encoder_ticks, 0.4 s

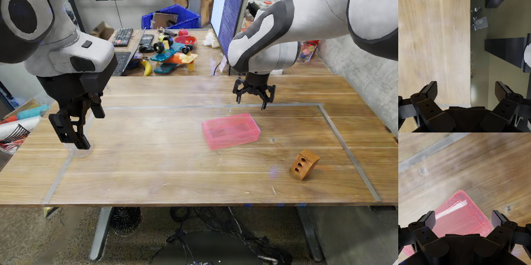R joints 7 28 0 -107 0 135 -13, 635 -175 119, 1 0 -100, -42 -91 -1, 85. L joints 0 -42 0 -154 1 112 46, 326 252 309, 0 2 -100, -100 3 0, 85. Camera 7 25 633, 69 0 -73, -1 -100 -1
2127,2362,2043,827,2052,3587,1895,85,2044,1575,2043,296,2060,3326,2571,85

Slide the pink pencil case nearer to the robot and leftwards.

2118,2425,2053,897,2043,3576,1836,85,2044,1575,2043,296,2060,3326,2571,85
